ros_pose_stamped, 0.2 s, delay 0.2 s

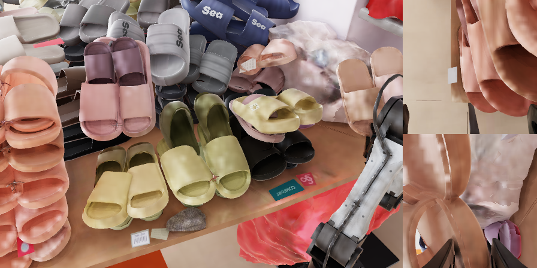R 265 -643 113, 92 -40 -1, 0 2 -100, 31. L 277 357 302, 45 -1 -89, 2 -100 3, 98. Camera -255 59 729, 71 -27 -65, -35 -94 0
right_pose: {position: {x: 0.2647, y: -0.6434, z: 0.1132}, orientation: {x: -0.383, y: 0.597, z: -0.586, w: 0.392}}
right_gripper: {position: 0.0310}
left_pose: {position: {x: 0.2768, y: 0.3571, z: 0.3022}, orientation: {x: 0.973, y: 0.015, z: 0.229, w: 0.010}}
left_gripper: {position: 0.0982}

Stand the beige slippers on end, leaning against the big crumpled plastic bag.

right_pose: {position: {x: 0.2826, y: -0.6299, z: 0.0542}, orientation: {x: -0.401, y: 0.649, z: -0.510, w: 0.397}}
right_gripper: {position: 0.0249}
left_pose: {position: {x: 0.2768, y: 0.3571, z: 0.3024}, orientation: {x: 0.973, y: 0.015, z: 0.230, w: 0.010}}
